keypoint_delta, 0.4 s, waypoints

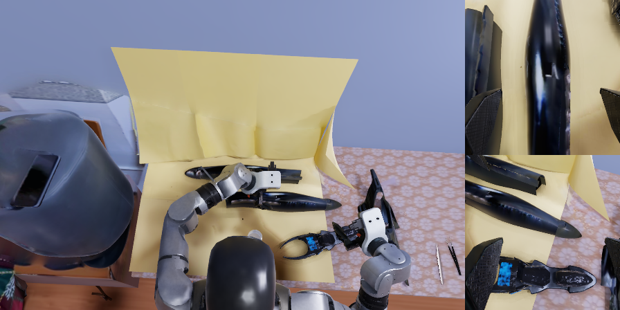R 313 871 234, -28 60 75, 94 2 33, 82. L 123 969 339, 63 78 -4, -6 -1 -100, 81. Camera 1053, 1 90 44, 100 -1 0

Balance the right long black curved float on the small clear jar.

R500500500500500500500500500 L525541500475520510472519498
